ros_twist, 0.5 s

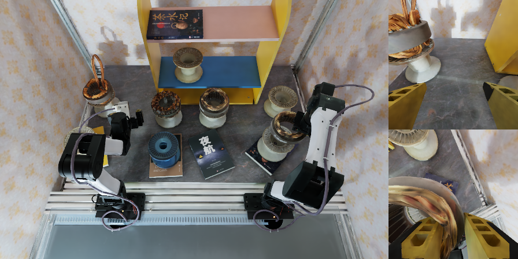R 229 -422 196, 17 -19 -97, -48 -87 9, 30. L 388 316 88, 91 15 -38, 16 -99 -1, 93. Camera -177 -13 949, 48 1 -87, 0 -100 -1

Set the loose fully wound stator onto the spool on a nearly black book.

right_twist: {linear: {x: -0.008, y: -0.005, z: -0.041}, angular: {x: 0.01, y: 0.01, z: 0.01}}
right_gripper: {position: 0.000}
left_twist: {linear: {x: 0.000, y: 0.000, z: 0.000}, angular: {x: 0.00, y: 0.00, z: 0.00}}
left_gripper: {position: 0.093}
